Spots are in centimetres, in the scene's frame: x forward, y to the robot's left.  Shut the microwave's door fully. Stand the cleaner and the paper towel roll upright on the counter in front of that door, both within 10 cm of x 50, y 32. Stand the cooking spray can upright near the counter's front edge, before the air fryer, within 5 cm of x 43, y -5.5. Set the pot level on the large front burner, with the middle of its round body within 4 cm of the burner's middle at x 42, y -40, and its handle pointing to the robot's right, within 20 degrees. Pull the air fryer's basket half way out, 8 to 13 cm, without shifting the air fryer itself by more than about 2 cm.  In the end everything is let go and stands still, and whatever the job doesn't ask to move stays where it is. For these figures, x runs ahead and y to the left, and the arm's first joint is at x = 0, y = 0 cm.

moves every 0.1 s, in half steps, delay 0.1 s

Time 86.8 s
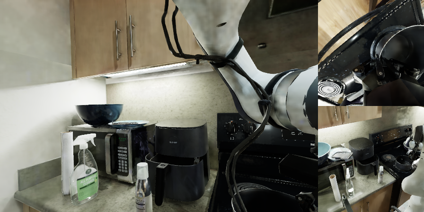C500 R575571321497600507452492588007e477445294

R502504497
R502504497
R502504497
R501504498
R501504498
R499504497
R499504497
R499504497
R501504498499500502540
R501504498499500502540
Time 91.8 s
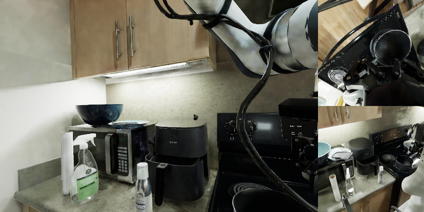C500 R575547321497600506453493588071e468440291

hold
hold
hold
hold
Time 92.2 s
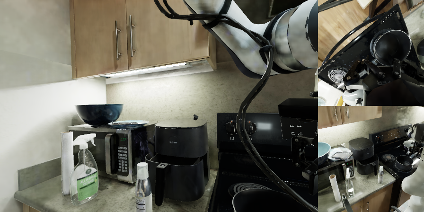C500 R575547321497600506453493588071e468440291

done
